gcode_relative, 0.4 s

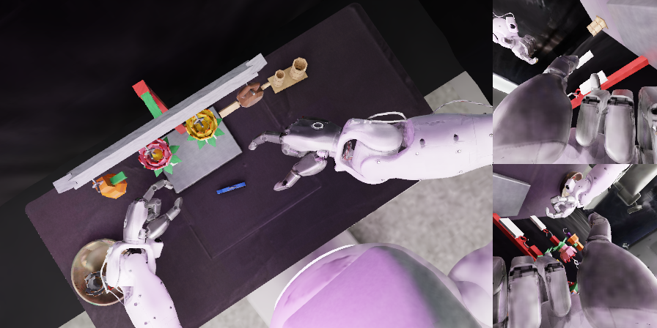R 393 -54 291, -1 74 -67, -99 8 11, 88, tips -66 -43 197, -64 -149 197, -27 -77 97, -7 -80 91, 11 -88 81. L 481 176 135, -3 -95 -31, 99 0 -10, 31, tips -50 75 194, -48 114 194, -27 77 97, -6 80 92, 12 87 83. Camera 379 24 1045, 6 -5 -100, -58 -81 0

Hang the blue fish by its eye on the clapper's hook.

T1 G91 G1 X0.0 Y0.0 Z0.0 A0.0 B0.0 C0.0 S89.6
T2 G91 G1 X-8.9 Y-12.6 Z-10.6 A5.6 B-1.0 C-2.9 S34.0
